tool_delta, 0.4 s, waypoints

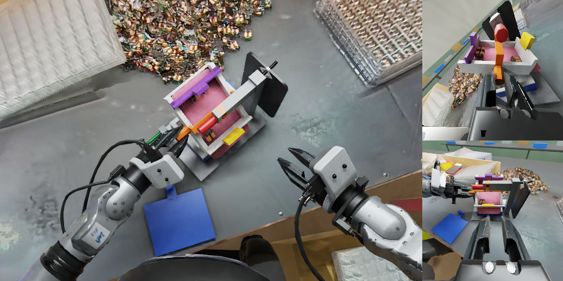R 125 539 131, -62 40 67, 73 0 68, 19. L -56 604 190, 62 21 76, 55 58 -61, 16. Camera 718, 0 96 28, 100 0 0

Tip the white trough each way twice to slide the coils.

R500500500500500500501 L501492500504501515484
